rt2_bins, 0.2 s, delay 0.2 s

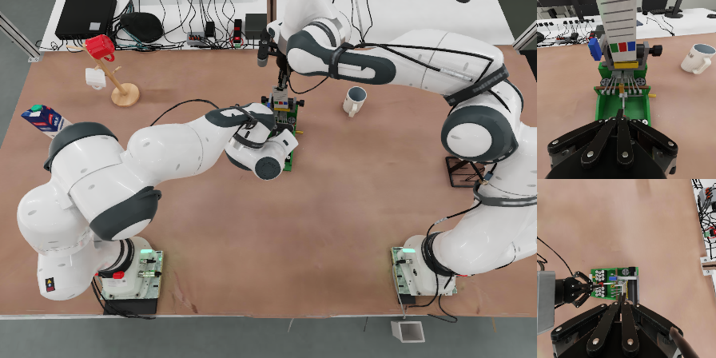R 546 -17 272, 1 16 -99, 99 -13 -1, 2. L 430 -1 110, 66 -9 -74, -13 -99 0, 0. Camera -88 20 1054, 35 1 -94, 0 -100 -1

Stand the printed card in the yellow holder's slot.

0 128 128 128 128 128 128 254 128 128 128 128 128 128 254
